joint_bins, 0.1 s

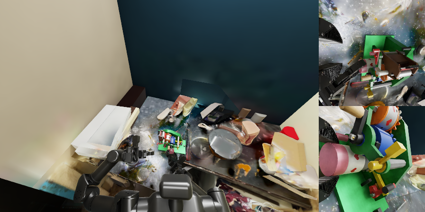R joints -2 -24 46 -128 -55 1 -61, 447 -32 56, 91 11 -41, -15 -82 -55, 61. L joints -32 68 -13 -132 162 46 68, 364 144 217, 39 -52 -76, -22 -86 47, 37. Camera -75 76 1192, 70 -1 -71, -2 -100 0

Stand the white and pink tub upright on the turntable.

129 128 129 126 130 128 127 49 128 128 128 128 128 128 128 90
